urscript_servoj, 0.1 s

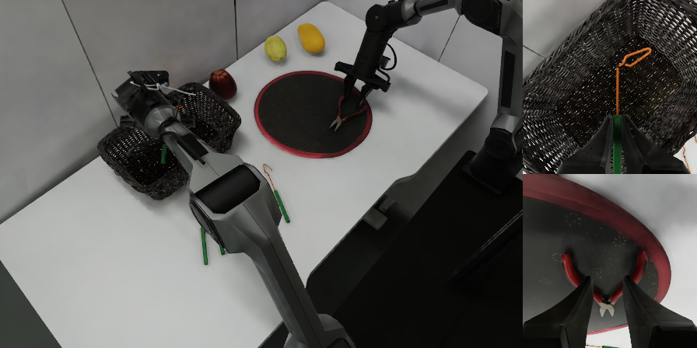R joints -2 117 -70 23 56 64, 348 -256 32, -8 35 -93, -98 -18 2, 29. L joints -6 128 -119 -13 65 45, 528 189 141, 30 -29 -91, -70 -72 0, 7. Camera -14 451 839, 38 -39 -84, -71 -71 1
servoj([-0.0428, 2.0334, -1.2293, 0.3956, 0.9769, 1.1175]) # right
rq_move(181) # right
servoj([-0.1026, 2.2367, -2.0711, -0.2339, 1.1273, 0.7892]) # left
rq_move(237) # left

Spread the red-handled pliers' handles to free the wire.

servoj([-0.0393, 2.0116, -1.2459, 0.3779, 1.0003, 1.1403]) # right
rq_move(182) # right
servoj([-0.0742, 2.2617, -2.1177, -0.2746, 1.1550, 0.8276]) # left
rq_move(255) # left
